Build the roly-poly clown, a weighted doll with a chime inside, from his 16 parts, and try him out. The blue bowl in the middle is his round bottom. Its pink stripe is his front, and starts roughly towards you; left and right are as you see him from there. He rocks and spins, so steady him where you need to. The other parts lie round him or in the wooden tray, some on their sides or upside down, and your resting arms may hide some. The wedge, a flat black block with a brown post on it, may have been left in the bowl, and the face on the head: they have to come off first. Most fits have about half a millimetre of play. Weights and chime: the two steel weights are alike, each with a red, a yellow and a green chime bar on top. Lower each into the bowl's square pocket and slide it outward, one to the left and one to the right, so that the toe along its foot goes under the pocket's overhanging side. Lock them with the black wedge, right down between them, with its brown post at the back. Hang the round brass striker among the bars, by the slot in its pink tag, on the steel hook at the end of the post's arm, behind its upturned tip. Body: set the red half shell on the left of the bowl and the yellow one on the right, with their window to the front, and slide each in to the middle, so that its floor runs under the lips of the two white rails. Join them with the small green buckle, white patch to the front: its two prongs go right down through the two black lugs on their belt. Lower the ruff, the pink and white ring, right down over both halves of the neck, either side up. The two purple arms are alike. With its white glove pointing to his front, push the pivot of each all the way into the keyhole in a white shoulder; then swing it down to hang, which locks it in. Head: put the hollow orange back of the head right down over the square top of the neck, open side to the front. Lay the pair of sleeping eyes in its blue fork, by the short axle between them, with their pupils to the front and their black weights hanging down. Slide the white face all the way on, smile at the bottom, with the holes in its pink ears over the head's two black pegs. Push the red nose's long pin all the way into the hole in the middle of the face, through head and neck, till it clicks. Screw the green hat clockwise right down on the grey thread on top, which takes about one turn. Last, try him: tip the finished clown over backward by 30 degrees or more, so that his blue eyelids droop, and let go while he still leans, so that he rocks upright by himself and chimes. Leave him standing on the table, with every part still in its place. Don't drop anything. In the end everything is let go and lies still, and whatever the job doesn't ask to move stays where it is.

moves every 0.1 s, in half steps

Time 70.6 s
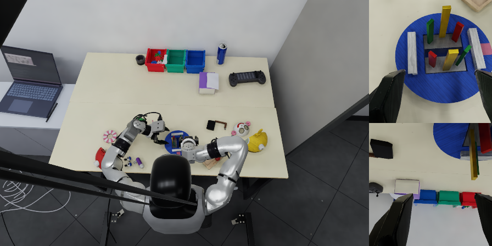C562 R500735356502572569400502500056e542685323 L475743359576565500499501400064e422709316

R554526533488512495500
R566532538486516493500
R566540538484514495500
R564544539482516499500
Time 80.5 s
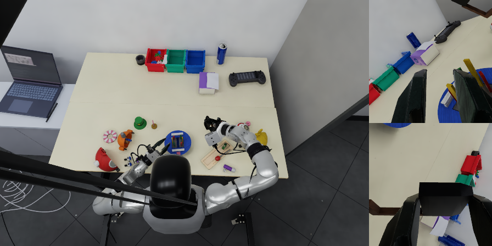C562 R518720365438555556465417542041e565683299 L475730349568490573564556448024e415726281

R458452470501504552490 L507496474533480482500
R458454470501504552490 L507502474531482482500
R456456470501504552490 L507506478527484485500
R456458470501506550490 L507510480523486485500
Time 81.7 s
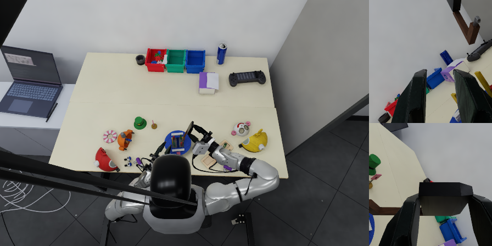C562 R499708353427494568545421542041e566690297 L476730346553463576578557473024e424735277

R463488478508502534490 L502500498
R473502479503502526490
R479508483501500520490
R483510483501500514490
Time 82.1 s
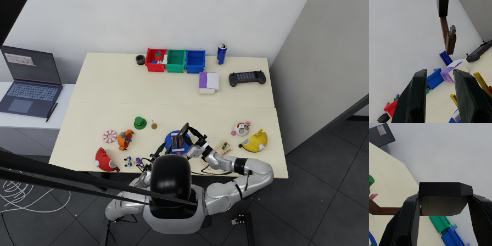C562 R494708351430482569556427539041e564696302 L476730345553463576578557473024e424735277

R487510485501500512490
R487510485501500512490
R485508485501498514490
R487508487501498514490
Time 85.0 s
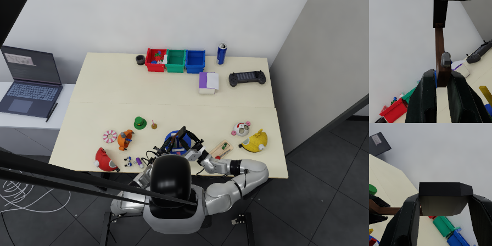C562 R491711349432476569563432538041e562702305 L481728352553464577578557473009e428737282

L502496502500500498490
L502496502500500498493
L502498502500500500493
L502498500500500500493
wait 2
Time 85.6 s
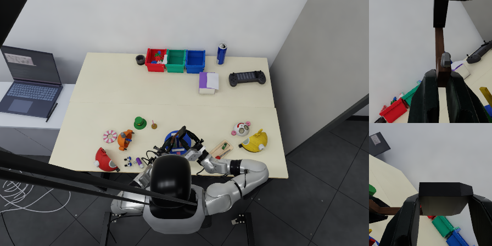C562 R491710349432475570563432538041e562702305 L482728353553464577578557473008e428737283

hold
hold
R500500498500500498514
R500500498498500498511
R500500500500500500509
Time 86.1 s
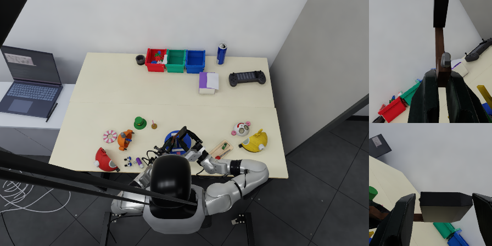C562 R491710348432475569563433538051e562702305 L482728353554466577577557472008e428737283

R502504504 L498494498
R502504504 L498494498
L498496500
R513506489
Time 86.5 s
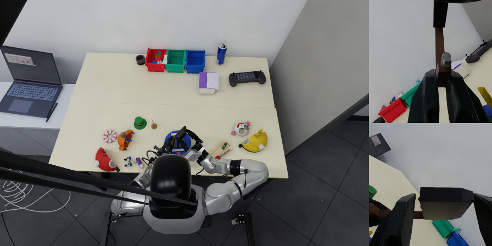C562 R491710349433475570563432537051e563702304 L482728352553465577578557472008e428737283

R523510481
R523510473
R511506479
R507504482
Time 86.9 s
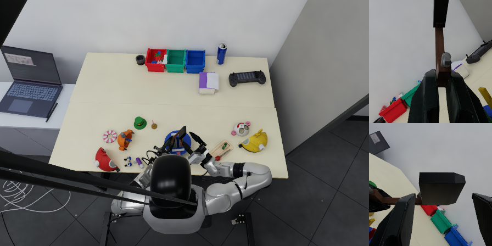C562 R495711346433475570564432537051e565701301 L482728353553465577578556472008e428737283

R509506483
R511508481
R509506483
R509506483
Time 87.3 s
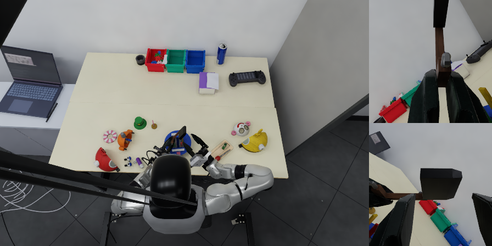C562 R497712344433475570564432536051e566700299 L482728353553465577578556472008e428737283

R509506483
R507506486
R503506490
R502504494
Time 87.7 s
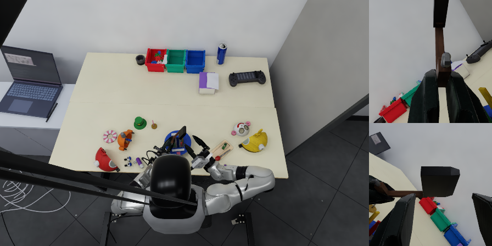C562 R498712342433474569564432537051e566699298 L482728353553465577578556472008e428737283

R500504496
R502506496
R500506496
R500506496
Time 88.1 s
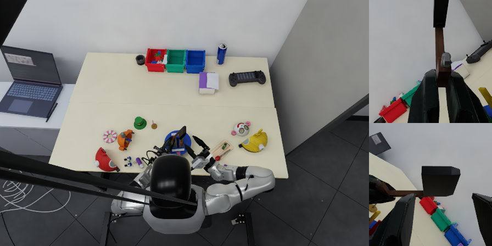C562 R498712342433475569564432537051e566699298 L482728353553465577578556472008e428737283

hold
hold
hold
hold
hold
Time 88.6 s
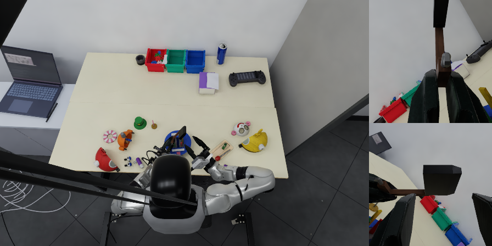C562 R498713342433475570563432537051e566699297 L482728353553465577578556472008e427737283

R504500504486496499513 L494486492500510508493
R511502509474492499513 L487474483501518518493
R517504517462492500507 L481460477499526524493
R517506519458490500500 L479458475497528526493
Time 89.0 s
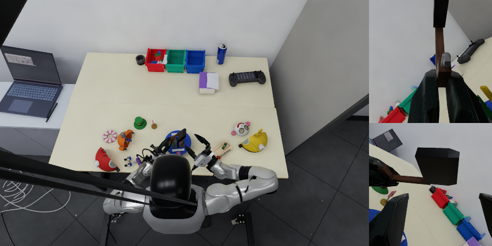C562 R500713343429486569560438550064e567695295 L479724350566472569566566464008e420731283

R519508523456490498500 L479458477498530528493
R521506523454490500500 L481458479497530526493
R521506525454492500500 L485458483497530526493
R523506525454492500500 L485458485499530526493
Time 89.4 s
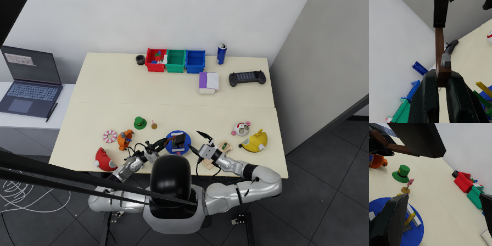C562 R503715346423506564554452569064e568689292 L477718346583488555543576452008e410720285

R523508525454492500500 L485462489500528528493
R525506527456492500500 L485464491500528528493
R526504529456492500500 L484468497500526528493
R526502529456494500500 L484470499500526530493
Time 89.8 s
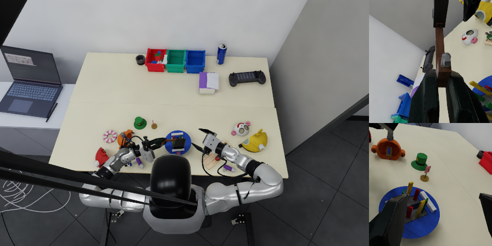C562 R506717348419523554548473584064e567686291 L475713343593506537516583446008e407709289

R528502529456494500500 L484472501500526530493
R528502529456494498500 L484474503500524530493
R528500529456494500500 L484478505500522530493
R528498529458494500500 L486484505498522532493
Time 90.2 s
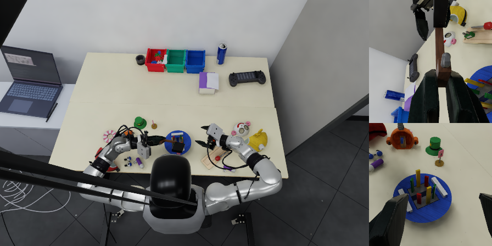C562 R509719352417538540542496591064e566685294 L475709341595525519489585448008e407703295

R528496529458494500500 L486484507498522532493
R528494529458494500500 L486484509498520532493
R528494529458494500500 L487486513500520532493
R528494531458494500500 L487486513500518532493
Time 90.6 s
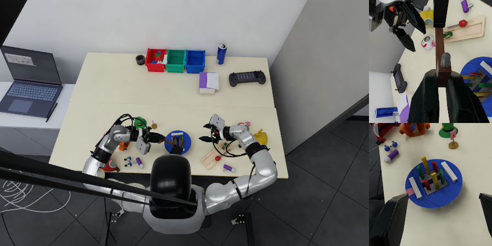C562 R513721355415549522535520592064e564685302 L475706341589545503461581456008e410700303

R526492529462496502500 L487486515502518534493
R527492527466498502500e474512545 L487486515502516534493
R521490519482502501500 L489486515504516534493
R513482515 L491488515506516534493
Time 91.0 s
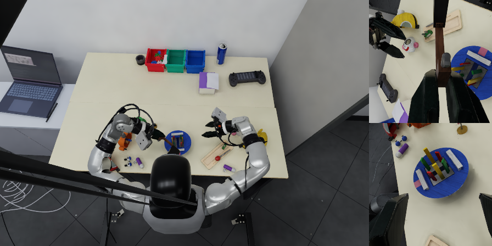C562 R516722357415552509532537587064e560687309 L474704342577564493438571468008e415696312

R507478510 L493488516508514534493
R503482510 L491490519510514534493e527438523
R503484510 L491492521512512533493
R500484508 L493496516510512534493
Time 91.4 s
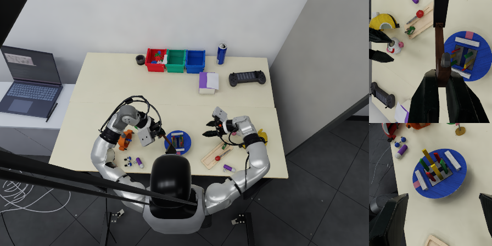C562 R516722358415552510533537587064e560687309 L474701344559580492420558485008e421686317

R500486506 L497500518510508534493
R500490504 L497498520514508531493
R500494504 L499500524518506531493
L499498526520504531493
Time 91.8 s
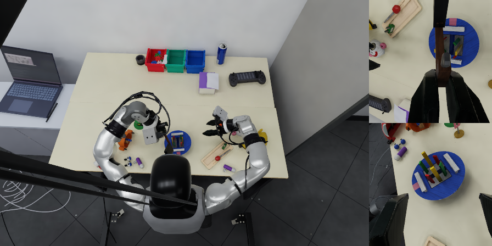C562 R516721358415551511533536587064e560687309 L475702346540592497408540500008e428676319

L502500532526500531493
L502500536530496528493
L506504540533494526493
L510506542535492524493
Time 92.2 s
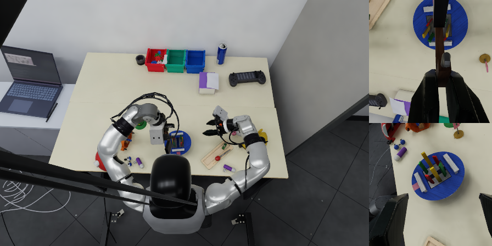C562 R516720359415551511533536587064e560687309 L477704350522597513403521509008e433671320

L514510545537488522493e526468493
L517514549539484522493e528466492
L515522553537480518493
L511526553531478512493
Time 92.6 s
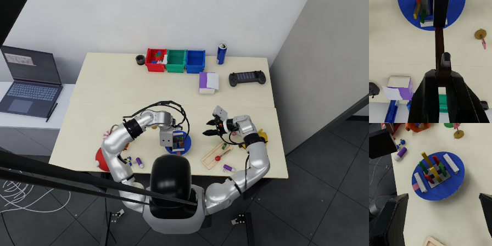C562 R516720359415551511533536587064e560687309 L481709356507594532400505509008e438667320

L511514549528480508493
L506502538522484503493
L502500534518486501493
L502498532516486499493
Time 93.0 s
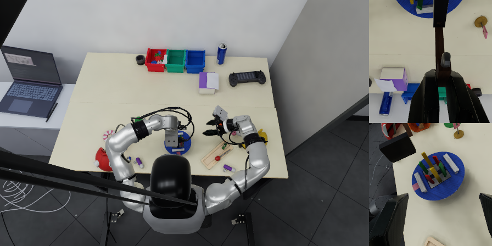C562 R516720359415551511533536587064e560687309 L484713360501591542400499505008e441668321

L504500530514486499493
L502496528514486497493
L502496528512486497493e512494499
L500496528512486497493e512494499
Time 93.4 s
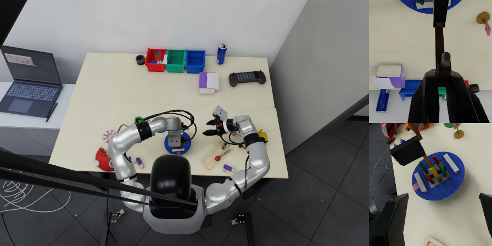C562 R516720359415551511533536587064e560687309 L485715362499589546400498502008e443668322

L500494528512486499493
L499488526512486497493
L499484522512490495493
L495480522510490495493
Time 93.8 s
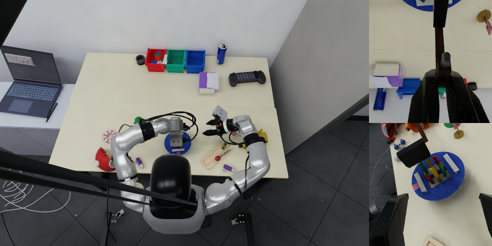C562 R516720359415551511533536587064e560687309 L486717363497588548400497500008e445668322

L495480518508492496493
L493480518508490496493
L495480518508492496493
L497482514506492496493
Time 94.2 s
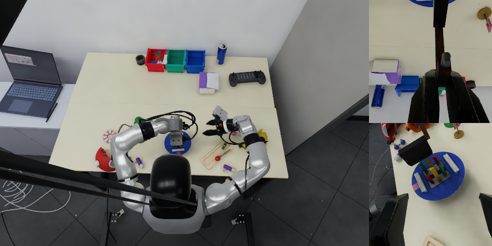C562 R516720359415551511533536587064e560687309 L485716364497587550400498498008e445668322

L499486510504496498493
L500492504
L500496502
hold
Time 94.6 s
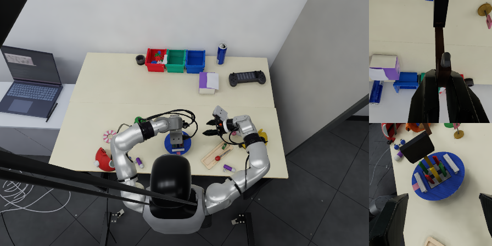C562 R516720359415551511533536587064e560687309 L485714365497586551400499497008e445668322

hold
L500504502500498498493
L500508504500496496493
L500526504500496496493
L500544502
L498554500
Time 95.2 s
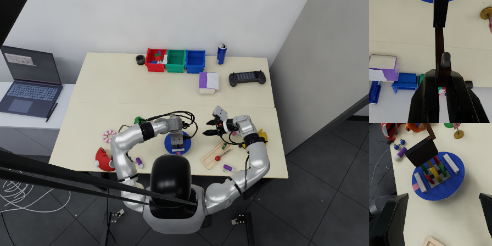C562 R516720359415551511533536587064e560687309 L485718366498586551400501495008e445670323

L498552500
L500546500
L500538500
L500532498
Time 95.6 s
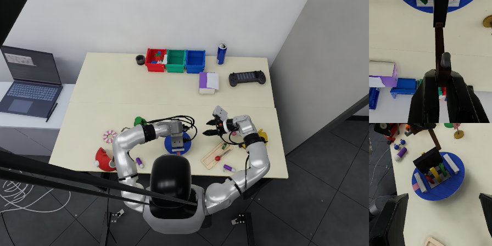C562 R516720359415551511533536587064e560687309 L485725366498586551400501494008e445673325

L498528498
L500526498498500500493
L500522498
L500522496
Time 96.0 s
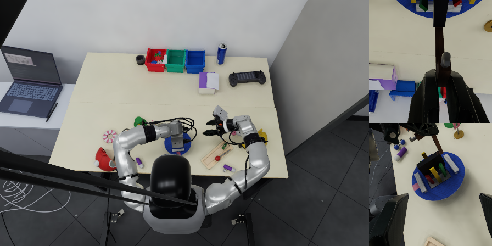C562 R516720359415551511533536587064e560687309 L485728367498586551400501494008e445674325

L498524496
L500522496
L500516496
L500510496
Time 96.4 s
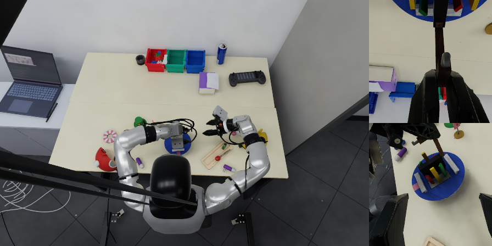C562 R516720359415551511533536587064e560687309 L485729366498586551400501494008e445675326

L498510496
L498510496
L500510496
L500506498
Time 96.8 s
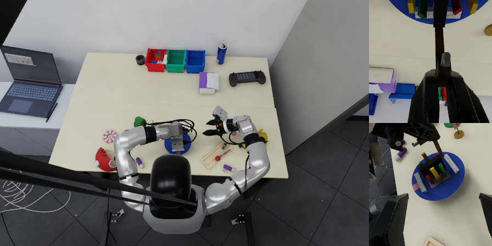C562 R516720359415551511533536587064e560687309 L485730366498586551400501494008e445675326

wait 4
L500502500
L500504500
hold
hold
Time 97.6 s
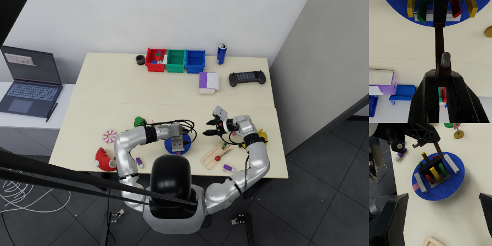C562 R516720359415551511533536587064e560687309 L485731366498586550400501495008e445676326

L500504500
L500508500
L500512500
L502512500
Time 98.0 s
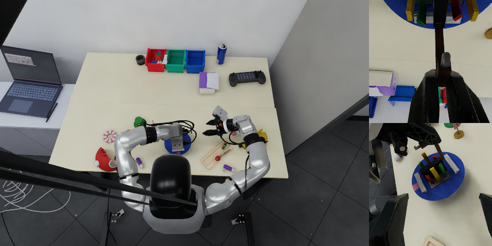C562 R516720359415551511533536587064e560687309 L485733366498586550400501494008e445677326

L502512500
L500512500
L500508500
hold
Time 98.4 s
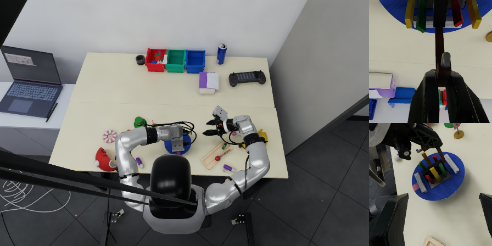C562 R516720359415551511533536587064e560687309 L485734366498586550400501494008e446678327

hold
hold
L500508500
L500518500
L500522500
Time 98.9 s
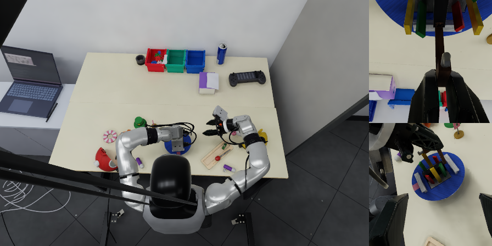C562 R516720359415551511533536587064e560687309 L485737366498587550400501494008e446679327

L500518500
L500514500
L500514500
L500514500
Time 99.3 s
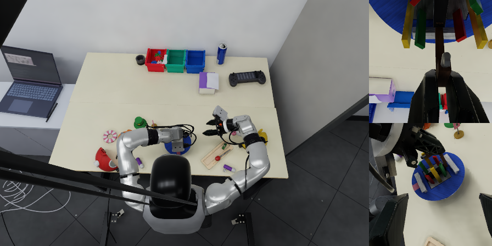C562 R516720359415551511533536587064e560687309 L485739366498586550400501494008e446680328

L500514500
L500510500
L500504500
hold
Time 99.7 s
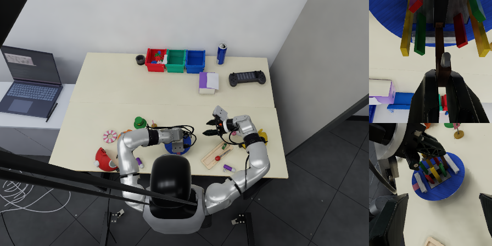C562 R516720359415551511533536587064e560687309 L485741366498586550400501494008e446681328

hold
L500500500500500500514
L500500500500500500513
L500500500500500500509
hold
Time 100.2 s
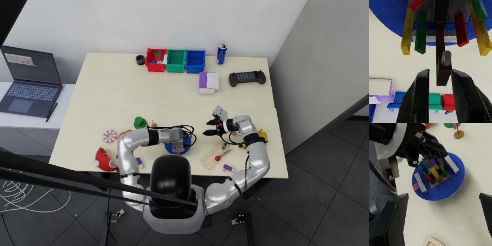C562 R516720359415551511533536587064e560687309 L485741366498586551400501494020e446681328

L499482488
L501464478
L504450468
L506448466
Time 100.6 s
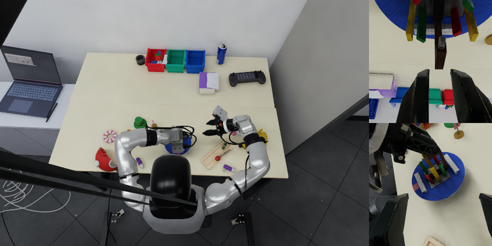C562 R516720359415551511533536587064e560687309 L485734363498586552400501495020e445678327

L503468476
L501486488
L502496496
L502496498
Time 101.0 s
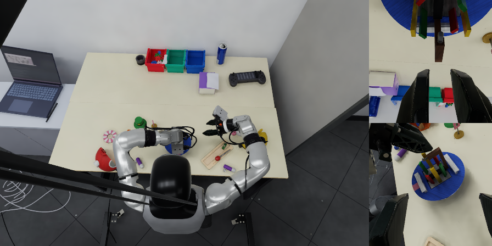C562 R516720359415551511533536587064e560687309 L486732361498586551400501495020e444675326

L502496498
L502496498
hold
hold
hold
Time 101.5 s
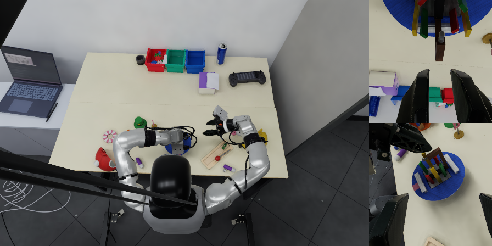C562 R516720359415551511533536587064e560687309 L486732361498586551400501495020e444675325

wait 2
L491482511499492490500
L481464521497486480500
L475452527496480470500
L477452527496478466500
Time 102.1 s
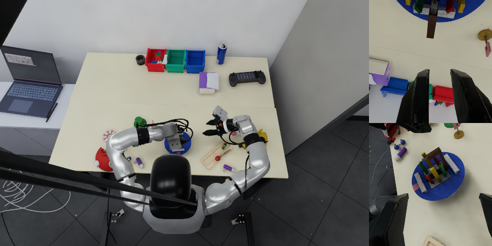C562 R516720359415551511533536587064e560687309 L481725365503586550402513484020e438674323

L481460525496476464500
L483466523494476462500
L483476521494474462500
L483484519494474462500
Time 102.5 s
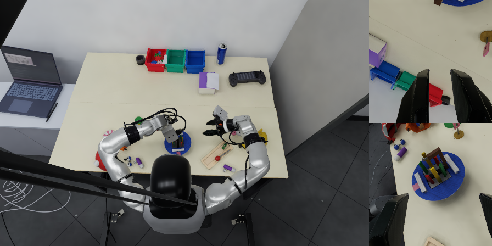C562 R516720359415551511533536587064e560687309 L477719369515586549411534468020e431674321

L487490517494474462500
L487494515494474462500
L489498513496474462500
L491502511496474462500
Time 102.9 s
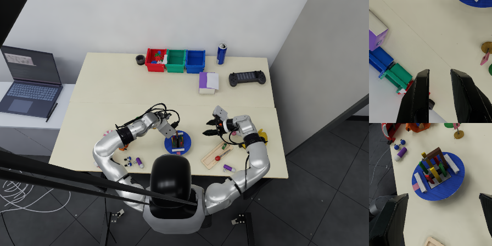C562 R516720359415551511533536587064e560687309 L473718372525583551428551453020e426677318

L492506508496474462500
L494508508496474462500
L494512506496474462500e475532491
L494514506496474462500e475534491
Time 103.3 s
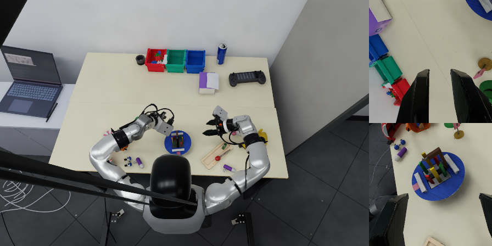C562 R516720359415551511533536587064e560687309 L471721373534578553450563440020e422681317

L494510506498474460500
L496508506500474460500
L496516504498476462500
L496518504498476462500
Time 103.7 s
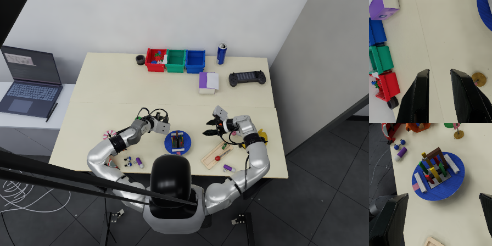C562 R516720359415551511533536587064e560687309 L469725374541570558476570433020e418686314

L496518504498474462500
L494518502496474462500
L494520502496474462500
L494520502498474460500
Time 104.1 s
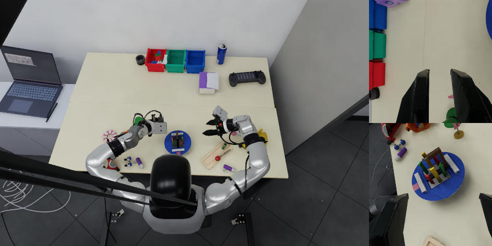C562 R516720359415551511533536587064e560687309 L466730374545562564504570429020e415691312

L494522502498474460500
L494520502498474460500
L494520504500474460500
L492520504500474462500
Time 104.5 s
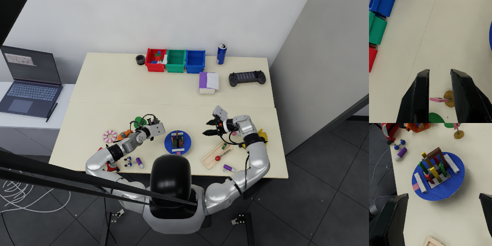C562 R516720359415551511533536587064e560687309 L464735374547553571532564430020e413697310

L490522505498474462500
L492522504498474460500
L490524505498474460500
L488524505500474460500
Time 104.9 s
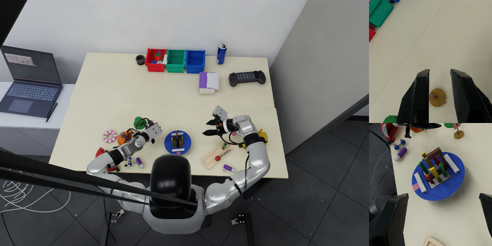C562 R516720359415551511533536587064e560687309 L461741375545545577556553437020e413703307

L486524505500474460500e499548480
L484526505500474460500e501550480
L482522507500472460500
L480520507500472460500
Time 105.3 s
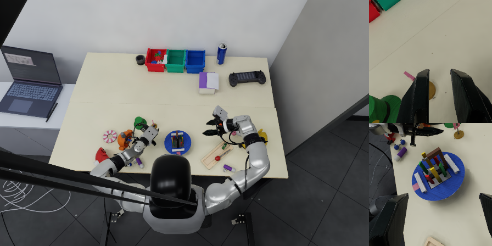C562 R516720359415551511533536587064e560687309 L458748375540537584577536447020e413711304

L476528505498472460500
L472530506500472462500
L472528504500476466500
L474524503500480470500
